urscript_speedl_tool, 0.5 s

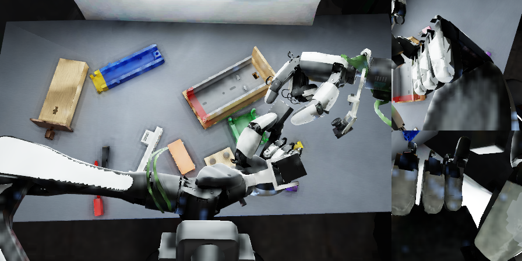R 163 608 234, -85 -17 -49, 51 -46 -73, 55, tips 38 111 70, 39 32 79, 25 72 4, 39 72 -9, 54 69 -26. L 146 618 209, 2 13 99, 60 79 -12, 18, tips 31 -91 68, 31 -49 68, 17 -69 6, 32 -69 -7, 46 -70 -20. Camera 867, -2 96 29, 100 2 0

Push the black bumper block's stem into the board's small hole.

speedl(in_tool([0.001, 0.000, 0.002, -0.01, 0.00, -0.01]), a=5) # right
rq_move(255) # right
set_thumb([0.002, -0.022, -0.003]) # right
set_index([0.002, 0.022, -0.005]) # right
set_middle([0.000, 0.000, 0.000]) # right
set_ring([0.000, 0.000, 0.000]) # right
set_little([0.000, 0.000, 0.000]) # right
speedl(in_tool([-0.001, -0.001, 0.001, 0.00, 0.00, 0.00]), a=5) # left
rq_move(255) # left
set_thumb([0.000, 0.000, 0.000]) # left
set_index([0.000, 0.000, 0.000]) # left
set_middle([0.000, 0.000, 0.000]) # left
set_ring([0.000, 0.000, 0.000]) # left
set_little([0.000, 0.000, 0.000]) # left
